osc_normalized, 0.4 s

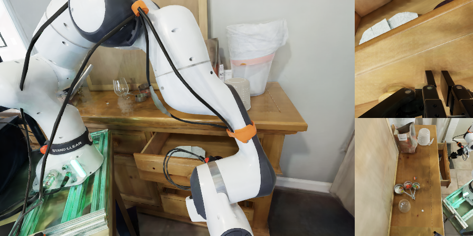R 429 -153 -171, 27 84 -46, 71 -50 -50, 12. Camera 218 -586 349, 24 86 -46, 94 -32 -11

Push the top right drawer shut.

[0.235, 0.333, -0.002, 0.000, 0.000, 0.000, 0.73]
